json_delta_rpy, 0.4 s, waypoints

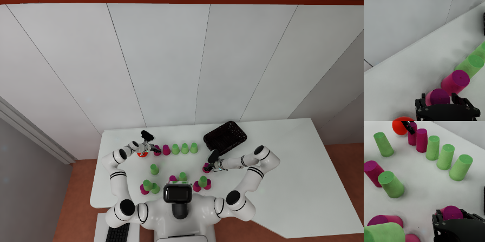R 342 -191 75, 32 39 -87, 77 -64 0, 45. L 498 162 76, 38 -32 -87, -64 -77 1, 61. Camera -153 -14 1431, 54 -2 -84, -6 -100 -2

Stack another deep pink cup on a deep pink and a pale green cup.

{"right": {"position": {"x": 31.1, "y": 26.3, "z": 67.7}, "rotation": {"roll": -0.2, "pitch": -0.1, "yaw": 2.7}, "grip": 0.55}, "left": {"position": {"x": -23.4, "y": -1.8, "z": 39.9}, "rotation": {"roll": 0.6, "pitch": 0.1, "yaw": -0.7}, "grip": 1.00}}
